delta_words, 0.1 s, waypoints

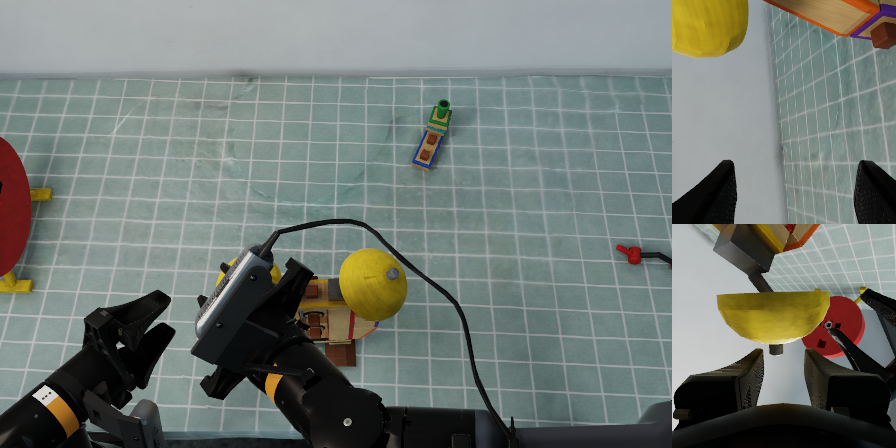R -116 566 176, -59 45 67, -58 34 -74, 32. L -199 646 166, 53 40 75, -11 91 -41, 49. Camera 852, 0 92 40, 100 0 0

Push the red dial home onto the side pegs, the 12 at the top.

R right 30 up 29 away 7 tipaway 1 tipleft 1 open 2 L left 13 down 5 away 6 tipnear 9 ccw 10 tipright 6 open 1
